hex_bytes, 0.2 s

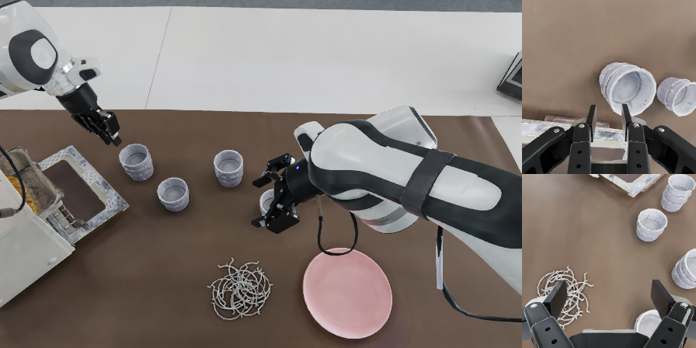R -3 593 331, -70 72 1, 2 1 100, 88. L -376 673 562, 28 95 -14, 87 -31 -38, 32. Camera 792, 1 83 56, 100 -2 0

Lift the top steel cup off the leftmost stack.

8068028048008008000008027FA8037EA7F17FBA4C
